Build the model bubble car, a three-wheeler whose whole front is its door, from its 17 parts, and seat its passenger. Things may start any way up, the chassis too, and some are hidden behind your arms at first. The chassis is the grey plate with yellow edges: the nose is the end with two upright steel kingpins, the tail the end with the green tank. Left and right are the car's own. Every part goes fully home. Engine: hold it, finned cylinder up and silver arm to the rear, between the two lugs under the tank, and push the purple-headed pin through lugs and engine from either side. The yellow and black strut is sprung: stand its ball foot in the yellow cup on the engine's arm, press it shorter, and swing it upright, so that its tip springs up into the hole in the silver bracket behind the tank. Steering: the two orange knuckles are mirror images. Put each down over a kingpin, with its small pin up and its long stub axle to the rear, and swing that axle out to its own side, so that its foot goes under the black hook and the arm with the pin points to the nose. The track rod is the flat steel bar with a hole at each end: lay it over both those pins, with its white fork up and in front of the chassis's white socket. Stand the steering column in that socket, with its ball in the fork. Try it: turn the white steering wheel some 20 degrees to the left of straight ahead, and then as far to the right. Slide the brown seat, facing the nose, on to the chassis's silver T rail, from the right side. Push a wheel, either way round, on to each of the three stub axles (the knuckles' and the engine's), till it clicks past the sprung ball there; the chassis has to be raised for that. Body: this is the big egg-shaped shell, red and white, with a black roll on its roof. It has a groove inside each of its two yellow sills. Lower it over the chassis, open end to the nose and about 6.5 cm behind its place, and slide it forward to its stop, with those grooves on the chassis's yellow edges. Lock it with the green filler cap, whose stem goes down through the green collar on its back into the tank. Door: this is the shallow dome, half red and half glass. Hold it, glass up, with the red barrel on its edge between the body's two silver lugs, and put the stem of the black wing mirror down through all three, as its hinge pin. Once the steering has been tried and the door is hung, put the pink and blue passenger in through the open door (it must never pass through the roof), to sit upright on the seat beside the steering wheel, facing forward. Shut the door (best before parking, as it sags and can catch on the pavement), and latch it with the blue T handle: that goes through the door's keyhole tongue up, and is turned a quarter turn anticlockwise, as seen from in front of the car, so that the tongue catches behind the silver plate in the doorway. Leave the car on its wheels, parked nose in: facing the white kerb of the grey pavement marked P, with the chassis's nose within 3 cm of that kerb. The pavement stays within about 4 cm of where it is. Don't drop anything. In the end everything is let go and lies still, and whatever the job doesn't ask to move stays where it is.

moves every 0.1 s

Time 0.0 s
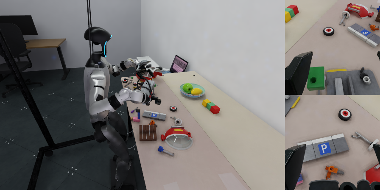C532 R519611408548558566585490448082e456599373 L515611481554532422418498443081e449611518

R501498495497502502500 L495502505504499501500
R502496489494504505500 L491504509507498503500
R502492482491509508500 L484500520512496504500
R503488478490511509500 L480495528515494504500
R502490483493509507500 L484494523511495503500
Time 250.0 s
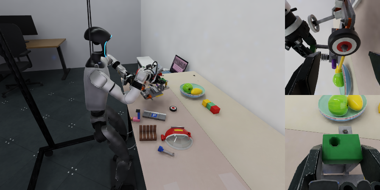C532 R539610465577545545545512411040e484613420 L499624476567514427489599508060e436592528

hold
hold
L492500511503500501500
L485500521505500503500
L478501528508500506500
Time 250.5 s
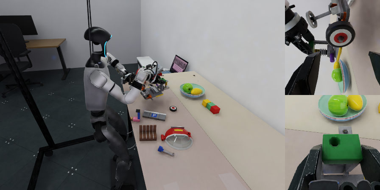C532 R539610465577545545545512411040e484613420 L495624481568519429487598514060e433587529

L476503528509499508500
L477504527509499509500
L477506527510498511500
L476508531512496514500
L483508523508496511500
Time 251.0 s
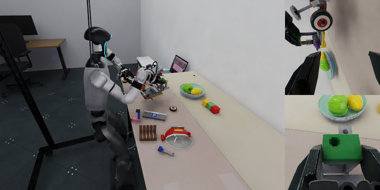C532 R539610465577545545545512411040e484613420 L485625494565540436473592530060e427573527

L485507521508496511500
L485508526510495513500
L483507532514494516500
L485505530514494517500
L488502527514496516500
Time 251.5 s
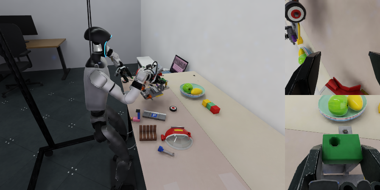C532 R539610465577545545545512411040e484613420 L478627505558564449454577544060e423566524

L489501526514496516500
L492501523514498517500
L495500522514498517500
L498501521513499516500
L499502522514499516500
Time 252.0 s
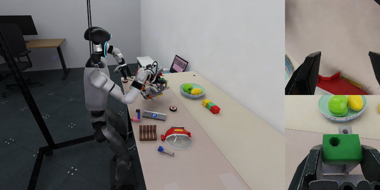C532 R539610465577545545545512411040e484613420 L475627514538586465437552558060e424565523

L499505528514498515500
L499507533515496515500
L495510539515492514500
L491511540514489514500
L493506530509491509500
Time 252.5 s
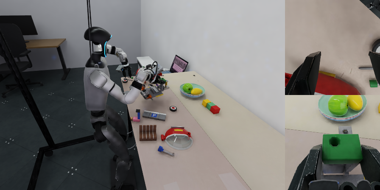C532 R539610465577545545545512411040e484613420 L473632526519597486425523562060e427571526

L491506525506490508500
L489507524506490508500
L488508524506490509500
L491506517504492506500
L491505515503493505500
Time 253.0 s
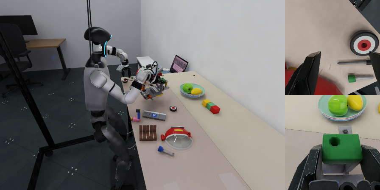C532 R539610465577545545545512411040e484613420 L469634534509599495418511556060e428574527

L490504513503493505500
L491504513503493505500
L492504511502494505500
L493503511502494504500
L492503510502494504500
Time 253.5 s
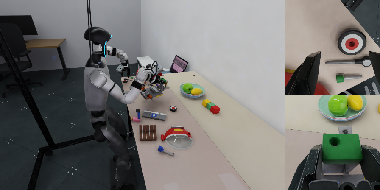C532 R539610465577545545545512411040e484613420 L466636537503600498414503552060e428574527

L492503509502494503500
L493503510502495503500
L495502508501496502500
L496501506501497502500
L497500504
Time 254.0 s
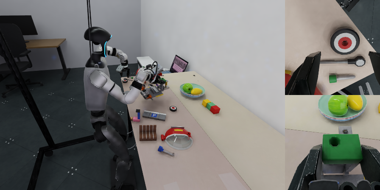C532 R539610465577545545545512411040e484613420 L464637539500600500412500548060e428575527

L498500503
L499500503
L499500503
L499500502
hold
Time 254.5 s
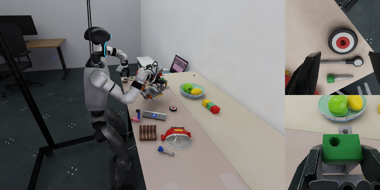C532 R539610465577545545545512411040e484613420 L464637540499600500412499547060e428575527

hold
hold
L500508501
L500515501
L500514502
L499513503
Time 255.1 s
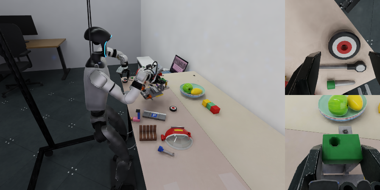C532 R539610465577545545545512411040e484613420 L464641540500600499412500547060e429577528

L499512502
L499513502
L498511502
L499508502
L498508502
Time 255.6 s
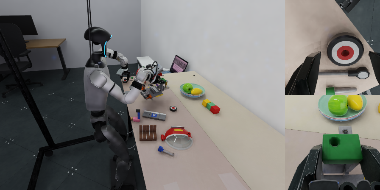C532 R539610465577545545545512411040e484613420 L464645540500600499412500547060e429579528

L499509501
L499510501
L499507501501500500460
L499504501501500500460
L499501501501500500460
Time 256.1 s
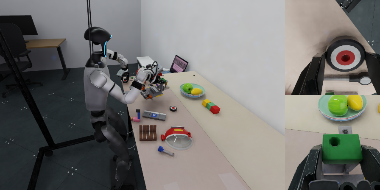C532 R539610465577545545545512411040e484613420 L464647540500600500412500547047e430581529

L499501501500500501460
L498501500500500501460
L498501501
hold
hold
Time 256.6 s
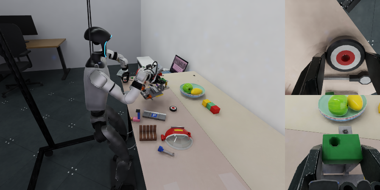C532 R539610465577545545545512411040e485613420 L464647540500600500412500547047e430581529

hold
R498493498499497499490 L499490500
R496486497498494497490 L499479500
R491482498496488497490 L513477489496500494490
R487481502495484497490 L528482477491500486490
R489488503496488499490 L526489480491500487490
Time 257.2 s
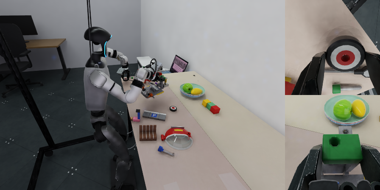C532 R537604465574543552556505417040e487610417 L467642537505600495412506547047e429578528

R488492504495488500490e508485486 L528489481491499486490
R486493505494486501490e509482484 L533488478489498484490
R488496505495489501490 L527490481491498487490
R486498508495488503490 L528489479490498487490
R487499505492487502490 L532486477488499485490
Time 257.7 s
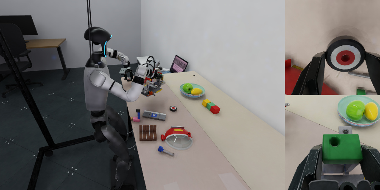C532 R532601467563548561570499428040e490604413 L477639529522596483413527542047e429578528

R489495509492485501490e509475489 L537484473486498482490
R492494514495486501490e508474490 L537483473485498481490
R490492524503487503490 L536483473485497481490
R487491532511487505490 L536482472484497481490
R493493520509493503490 L536481472484498481490
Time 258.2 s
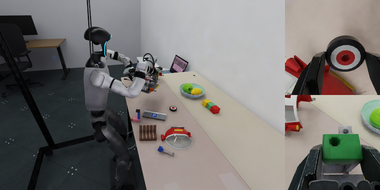C532 R526599476547550573584501446040e493597411 L490635518545583465422555530047e431582529

R501493507505499500490 L535481472484498481490
R505496499 L535479473485498480490
R504496499 L535477473486498480490
R504496499e501495495 L534475472486499480490
R504496499e501495495 L533473473487499480490
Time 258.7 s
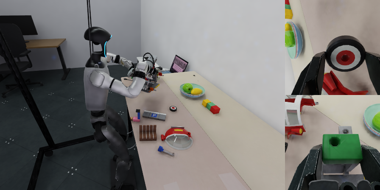C532 R526598476548548574584501446040e493597411 L503630506564559451438577513047e434589529

R502497499 L531470475487499480490
L530467475487498480490
L527466477487498480490
R501499499 L523467479488498481490e507518496
L517473486491499485490e506514497
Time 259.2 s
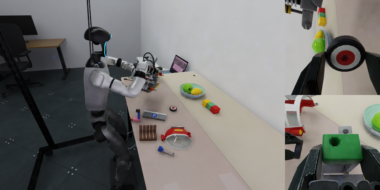C532 R526598476547548574584502446040e493596411 L514622496577533445458591495047e437596528

L514475489491499487490
L514475492492499488490
L513477491492499489490
L511478492493499490490
L507482495495499492490
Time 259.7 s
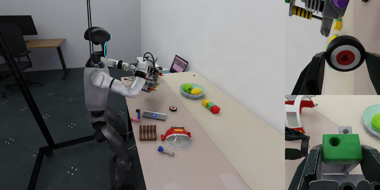C532 R526597476547547574584502445040e493596410 L518617493581518444469594485047e439600526

L507483495495499492490
L508483495494499492490
L509484494492498492490
L509484496492498492490
L508484496493498492490
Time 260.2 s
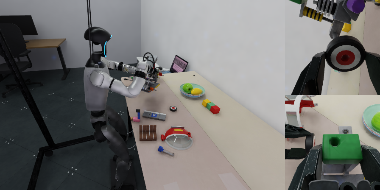C532 R526598476547547574584502445040e493596410 L521615491583508445475594476047e440603525

L506486497495499493490
L504486498497500495490
L502488498499500496490
L502488497499501496490
L502487497499501496490
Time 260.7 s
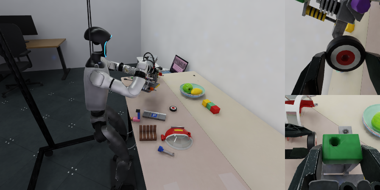C532 R526598476547547574584502445040e493596410 L522614491584505446478594474047e441604525

L502488498499501496490
L501491498499501497490
L500493498
L500496499
L500498499
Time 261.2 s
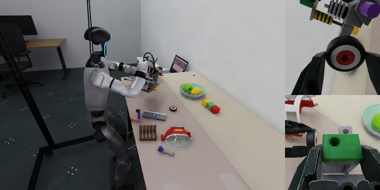C532 R526598476547547574584502445040e493596410 L522612491584502446480594473047e441604525

hold
hold
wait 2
L502500498
L505501496
L505502496
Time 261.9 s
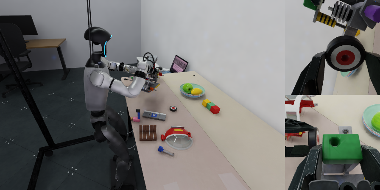C532 R526598476547547574584502445040e493596410 L523610490584500445482594472047e442604524

L505505496501500500490
L505506496
L505505496502500500490
L502505498
L501504500
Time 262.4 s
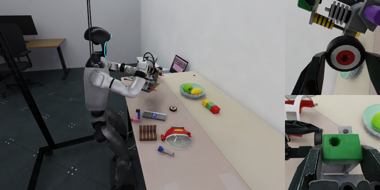C532 R526598476547547574584502445040e493596410 L525611488584500445482594472047e444605523

L500503500
L500503500
L500503499
L500503499
hold
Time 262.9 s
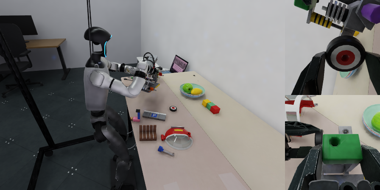C532 R526598476547547574584502445040e493596410 L525612489584501445482595473047e444605523

hold
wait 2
L500500500501500499490
L499500499
hold
hold
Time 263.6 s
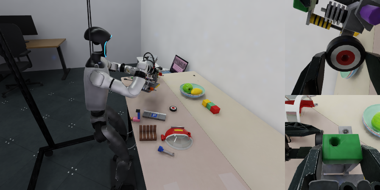C532 R526598476547547574584502445040e493596410 L525612488584501445482595474047e444605523

hold
hold
L500501500
L500502501501499499490
hold
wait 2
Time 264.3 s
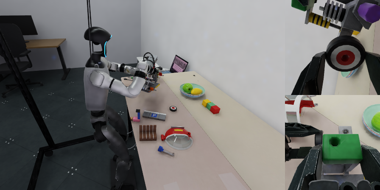C532 R526598476547547574584502445040e493596410 L525613488584500446483595475047e444606523

hold
L501500498
L503500497
L504500496
L505499497501501500490
L505500498
L505500498502500500490
